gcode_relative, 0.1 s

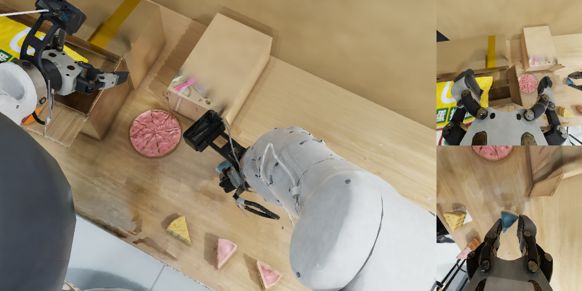R 442 -24 55, 11 40 -91, 97 -26 0, 32. L 465 253 215, 82 -10 -56, -12 -99 0, 120. Camera 154 -152 965, 33 18 -93, 48 -88 0

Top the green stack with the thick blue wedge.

T1 G91 G1 X-13.2 Y1.7 Z2.4 A0.0 B0.2 C0.6 S20.4
